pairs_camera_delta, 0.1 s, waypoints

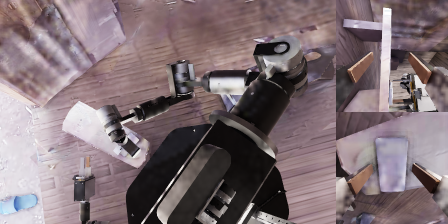R -179 143 1191, -4 22 97, -75 -65 11, 70. L -367 213 1210, -2 -99 11, -5 -11 -99, 62. Camera 1359, 0 -24 -97

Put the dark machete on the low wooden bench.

R: position x=+2 y=-7 z=-29 rotation rx=-0.1 ry=+0.0 rz=+0.1 grip=-1 | L: position x=+0 y=+0 z=+1 rotation rx=-0.1 ry=-0.2 rz=-0.4 grip=+1
